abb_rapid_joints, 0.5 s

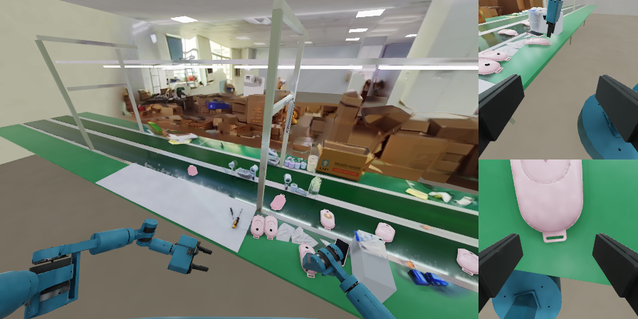R joints 115 -90 63 69 1 -80 -140, 484 -386 69, 26 -8 -96, -26 -96 1, 68. L joints -127 -73 165 -42 -142 57 123, 474 139 169, -8 -93 -36, -100 8 0, 68. Torso joints 420. Base. Camera 53 -4 949, 87 0 -50, 0 -100 1
T_ROB_R: MoveAbsJ [115.4,-89.5,63.4,69.1,0.8,-80.3,-139.5], vmax, fine, tool0;
T_ROB_R: g_MoveTo 68.1;
T_ROB_L: MoveAbsJ [-127.1,-72.7,165.2,-41.9,-142.4,57.4,122.7], vmax, fine, tool0;
T_ROB_L: g_MoveTo 68.3;
Set_torso [420.1];
Set_base [0.0,0.0,0.0];

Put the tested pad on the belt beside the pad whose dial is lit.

T_ROB_R: MoveAbsJ [120.0,-89.5,64.2,63.0,6.9,-83.3,-144.1], vmax, fine, tool0;
T_ROB_R: g_MoveTo 67.3;
T_ROB_L: g_MoveTo 67.4;
